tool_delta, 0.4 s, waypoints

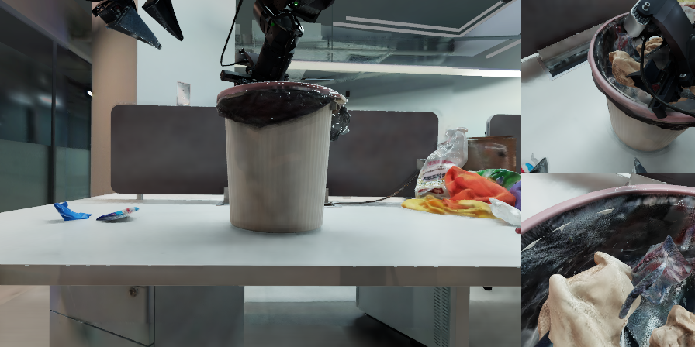R -20 -120 590, -33 64 70, 91 2 42, 38. L -165 -223 474, 48 49 73, 84 -1 -54, 53. Camera 112, 0 1 100, 100 -2 0

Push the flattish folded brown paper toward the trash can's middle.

R502505494498501502462 L500500500500500500501
